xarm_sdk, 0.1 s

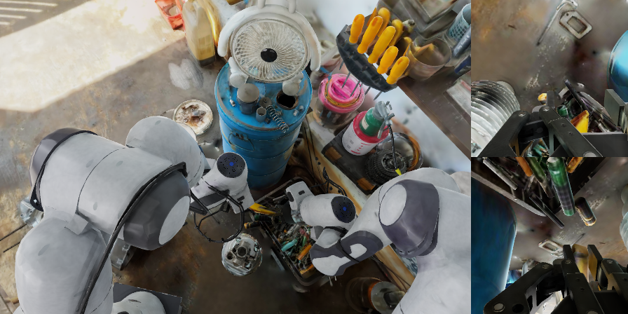R 393 -74 217, 7 45 -89, -99 16 1, 21. L 408 82 257, 0 4 -100, 100 -9 -1, 56. Camera 162 1 1286, 36 9 -93, 20 -98 -1
right.set_servo_cartesian([392.6, -73.6, 217.4, 179.6, 27.1, -99.4])
right.set_gripper_position(198)
left.set_servo_cartesian([408.1, 82.2, 257.1, -179.6, -2.0, 84.7])
left.set_gripper_position(536)

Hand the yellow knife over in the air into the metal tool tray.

right.set_servo_cartesian([394.9, -126.8, 197.1, 181.7, 21.5, -107.7])
right.set_gripper_position(0)
left.set_servo_cartesian([404.5, 103.1, 283.9, -179.9, -2.2, 83.6])
left.set_gripper_position(541)
